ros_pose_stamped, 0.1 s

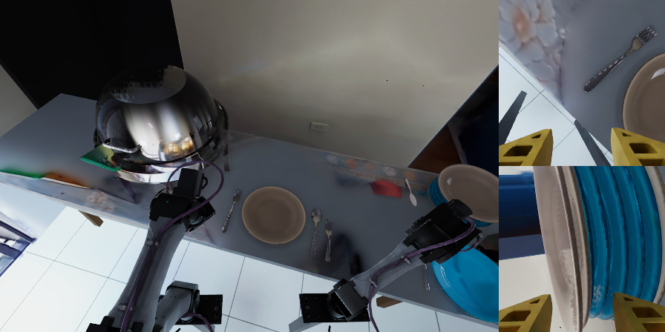R 303 -743 93, 49 -83 -25, -12 22 -97, 36. L 225 193 191, 40 -6 -91, 53 -80 29, 36. Camera -115 68 850, 63 -3 -77, -2 -100 3
right_pose: {position: {x: 0.3031, y: -0.7430, z: 0.0934}, orientation: {x: -0.207, y: 0.762, z: -0.591, w: 0.164}}
right_gripper: {position: 0.0365}
left_pose: {position: {x: 0.2253, y: 0.1933, z: 0.1905}, orientation: {x: 0.930, y: 0.304, z: 0.186, w: 0.093}}
left_gripper: {position: 0.0358}

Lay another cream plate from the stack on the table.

right_pose: {position: {x: 0.3041, y: -0.7433, z: 0.0953}, orientation: {x: -0.207, y: 0.761, z: -0.593, w: 0.163}}
right_gripper: {position: 0.0355}
left_pose: {position: {x: 0.2252, y: 0.1935, z: 0.1903}, orientation: {x: 0.930, y: 0.304, z: 0.186, w: 0.092}}
left_gripper: {position: 0.0359}
